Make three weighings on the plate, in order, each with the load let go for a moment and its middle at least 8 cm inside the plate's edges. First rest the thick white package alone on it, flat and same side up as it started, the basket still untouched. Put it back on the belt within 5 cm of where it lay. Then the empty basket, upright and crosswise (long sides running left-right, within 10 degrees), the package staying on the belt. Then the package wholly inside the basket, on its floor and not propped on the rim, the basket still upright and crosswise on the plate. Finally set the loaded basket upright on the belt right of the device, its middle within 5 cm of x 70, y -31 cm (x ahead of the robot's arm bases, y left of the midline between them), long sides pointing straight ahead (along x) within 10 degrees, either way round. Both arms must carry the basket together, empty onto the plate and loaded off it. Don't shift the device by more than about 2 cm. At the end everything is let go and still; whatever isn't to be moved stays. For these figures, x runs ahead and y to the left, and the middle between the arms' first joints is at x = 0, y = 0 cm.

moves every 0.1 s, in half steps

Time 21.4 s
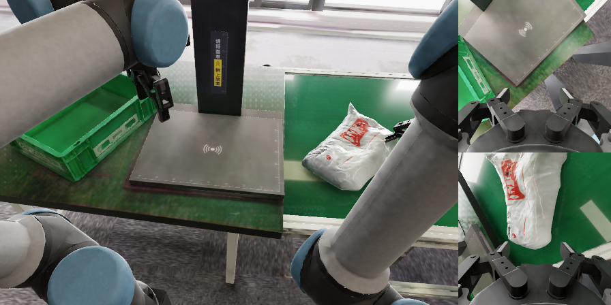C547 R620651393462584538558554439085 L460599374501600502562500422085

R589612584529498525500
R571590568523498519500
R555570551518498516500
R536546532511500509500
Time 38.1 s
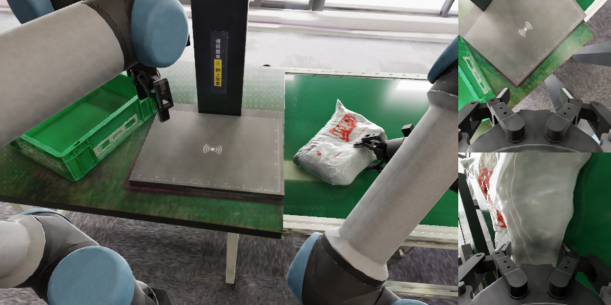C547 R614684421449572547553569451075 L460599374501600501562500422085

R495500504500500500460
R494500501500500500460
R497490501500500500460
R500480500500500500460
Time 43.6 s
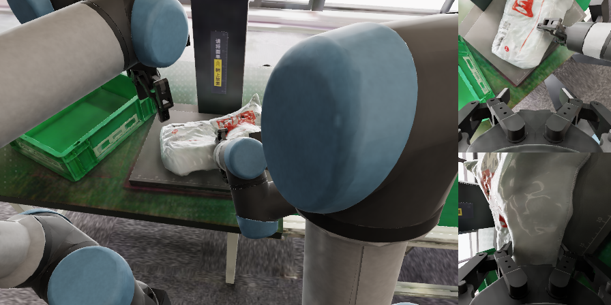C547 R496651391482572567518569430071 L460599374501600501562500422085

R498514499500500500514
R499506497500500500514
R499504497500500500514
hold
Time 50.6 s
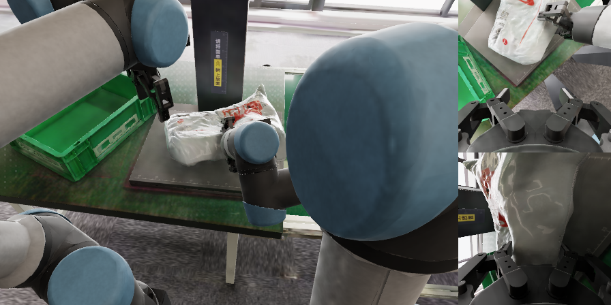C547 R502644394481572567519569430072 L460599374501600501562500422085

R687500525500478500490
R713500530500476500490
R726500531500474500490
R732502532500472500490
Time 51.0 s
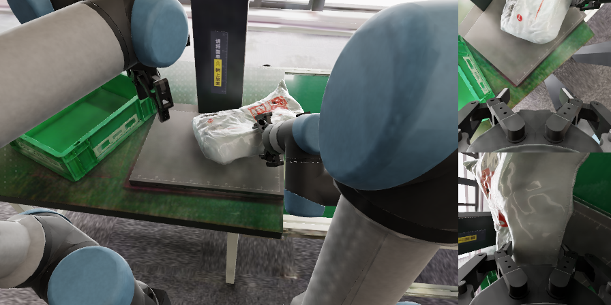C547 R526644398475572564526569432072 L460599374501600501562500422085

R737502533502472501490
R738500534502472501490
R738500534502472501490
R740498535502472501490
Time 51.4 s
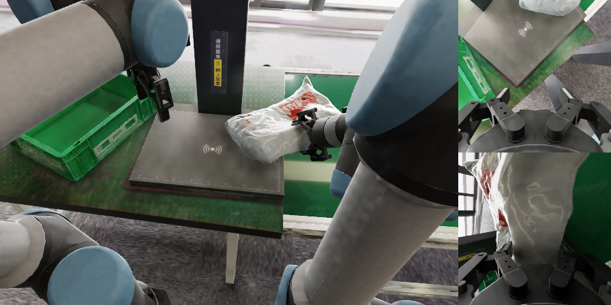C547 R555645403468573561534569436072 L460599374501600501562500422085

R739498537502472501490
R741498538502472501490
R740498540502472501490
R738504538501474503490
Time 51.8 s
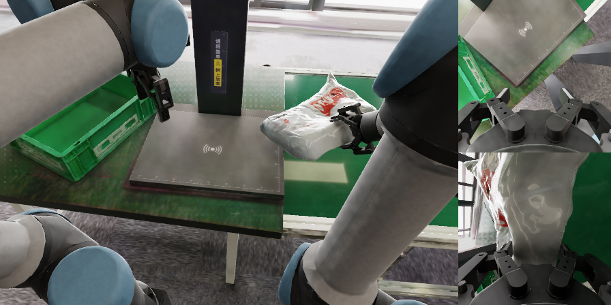C547 R583644408461572557541569441071 L460599374501600501562500422085

R735510539501474503490
R712542534501476503490
R688574531499478502490
R643618524499482502490
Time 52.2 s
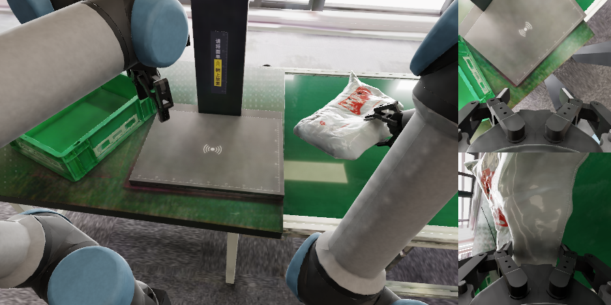C547 R607647412456572553546569445071 L460599374501600501562500422085

R605652517499488502490
R565670510499492502490
R536678503
R518658502
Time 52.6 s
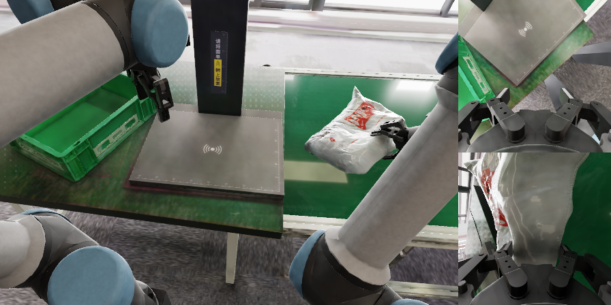C547 R620667414453572551549569447071 L460599374501600501562500422085

R507636500
R501604498
R499578497
R498552496500500500514
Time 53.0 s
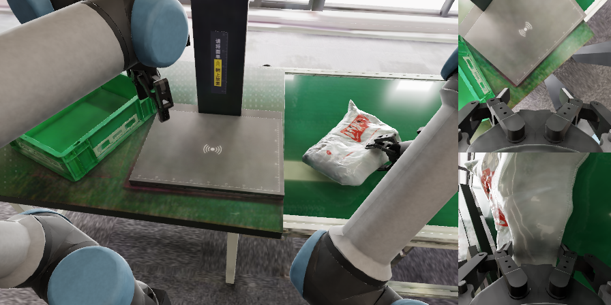C547 R621679414452572551549570447071 L460599374501600501562500422085

R497534498500500500514
R497522498500500500514
R495514497499500502514
R495510497499500502514
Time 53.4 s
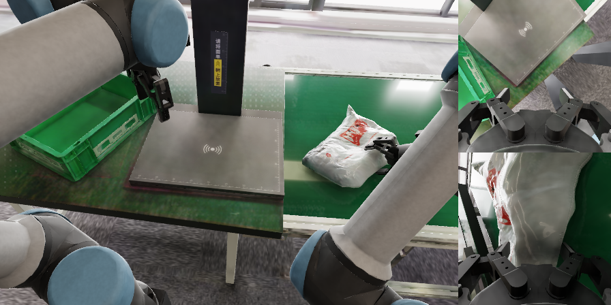C547 R621682414453572551549569448085 L460599374501600501562500422085

R495508497
R495506497
R495504497
R497502498
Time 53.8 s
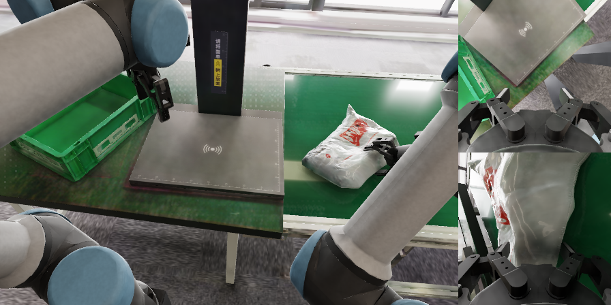C547 R620683414452572551549570447085 L460599374501600501562500422085

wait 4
R505486496
R511474490
R523440479
R532412468
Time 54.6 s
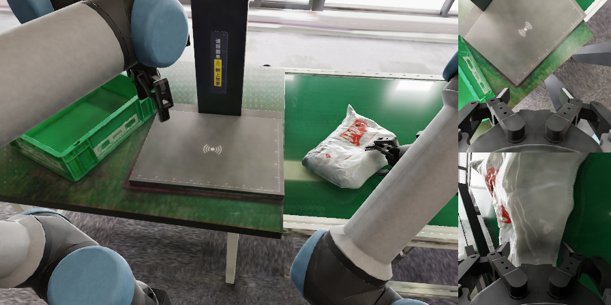C547 R621681413452572551549570447085 L460599374501600501562500422085

R535384459
R536366454
R506372461499500494500
R475384472498500492500
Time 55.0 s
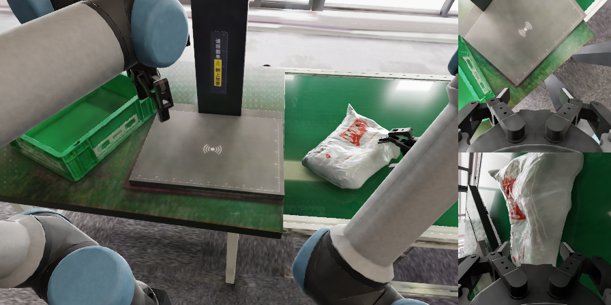C547 R624667408452572550549569447085 L460599374501600501562500422085

R421410491497502486500
R375432507496502481500
R336448520495502478495
R309456529494502475495
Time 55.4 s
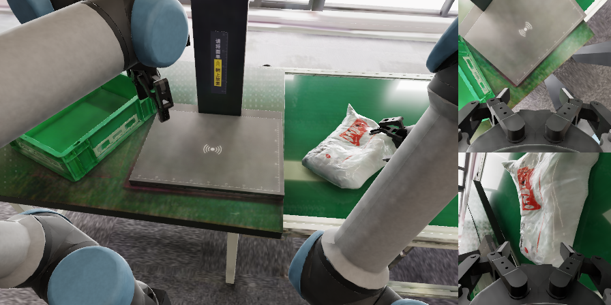C547 R612658408458576549553565446085 L460599374501600501562500422085

R295460534494502472492
R286462536495502471490
R281462537496500472493 L488504504
R281462537496500472495 L478506509501498498500
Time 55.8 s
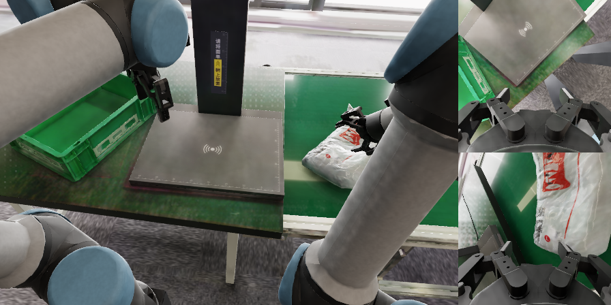C547 R587654413467582547560557443077 L460599374501600502562500422085

R279462536498500470494 L447516521503494495500
R278462538498500470500 L420524533504492493500
R278462538499500471500 L383536547508488491493
R280460539499500471500 L355546558509484489493
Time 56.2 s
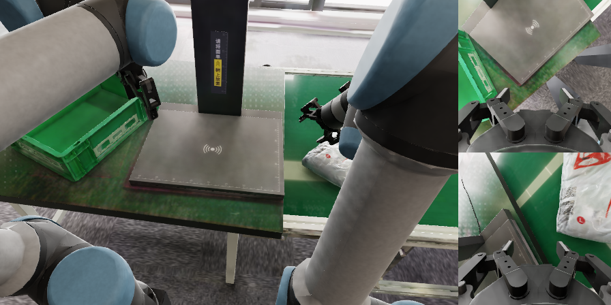C547 R560650417477586545566548442073 L451601378504600504565500424085

R279458540502498471495 L330552568509482489489
R279460540500498469500 L315558573510482488489
R278460542502498471494 L307560575512480489491
R278460542502498471494 L301562576512480489493
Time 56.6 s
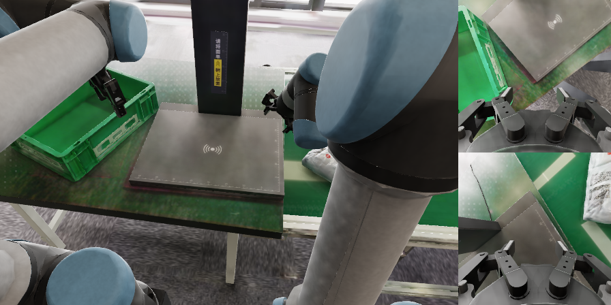C547 R534646422487589544572539443069 L430608387508599508570500429075

R278462542502496471494 L300562578512480489493
R276464544502496471495 L298562577512482489493
R277466547502496471494 L297560578514482490493
R278466549502496471495 L297560578514482490493
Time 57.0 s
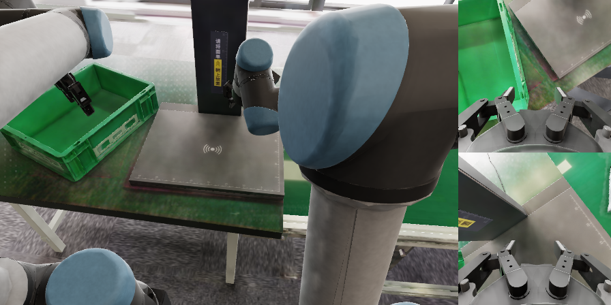C547 R508642427498590544577530444064 L407615396512598514576500434068

R277468554502496471494 L296560580514482490492
R278470557502494471495 L296560580514482490494
R279472562502494471495 L296560580514482490493
R280474565503494469500 L295560582514484490494
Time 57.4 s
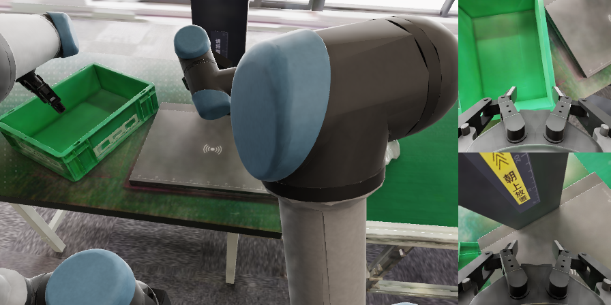C547 R482639434508589545581520446059 L383622406515597520580500440061

R283478571503492469495 L295560582513484491493
R284480577503492469500 L295560582513484491494
R289484585505492470495 L296560580513484491493
R293488589504492472495 L297560578513484491494
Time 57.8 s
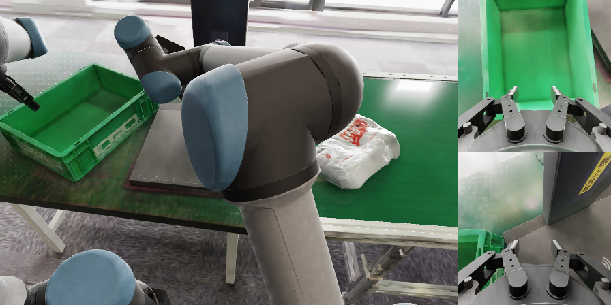C547 R457637444518587546585510448055 L359629416517595526584499446055

R313492591504492474495 L316554571511486493495
R333496586505494477500 L332550565510488495500
R370500572504494482500 L367540551509490496500
R400502558502496485500 L395532540507492497500
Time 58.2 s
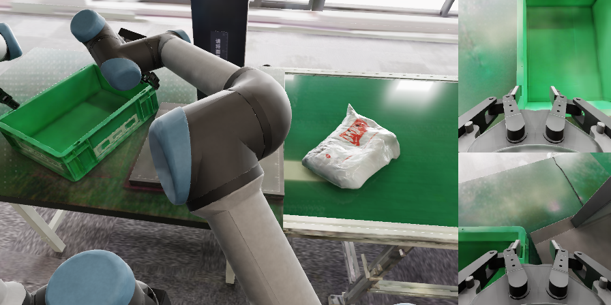C547 R436636455525584548587502451051 L339635424518593531587500450051

R436502538501496491500 L431522527506494499500
R461500520501498494500 L457514516
R479500511 L476508508
R489498503 L488504504
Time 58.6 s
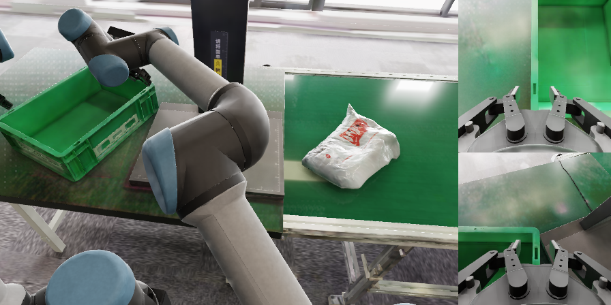C547 R431637458527583549588500452050 L333637426518593533588500452051

R493498500 L493502503
R496498500 L496500502
R496498500
hold
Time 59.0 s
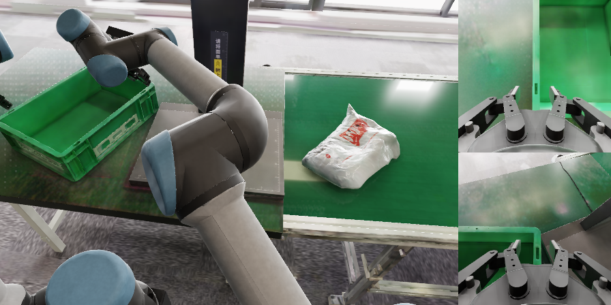C547 R430636459527583549588500452050 L332637426518593533588500452051

hold
hold
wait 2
R505512503 L501512498
R510522506 L504524498
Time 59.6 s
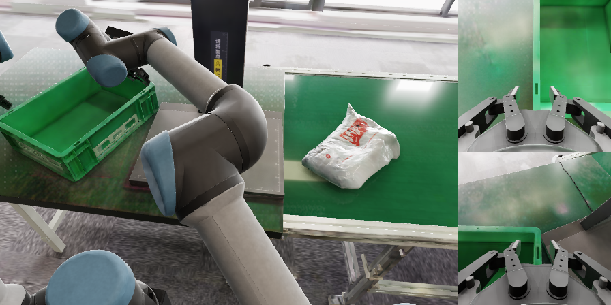C547 R430637458527583549588500452050 L332637426518593533588500452051

R515548510 L504550498
R519570512 L507574497
R517580511 L507584497
R514584509 L507588497
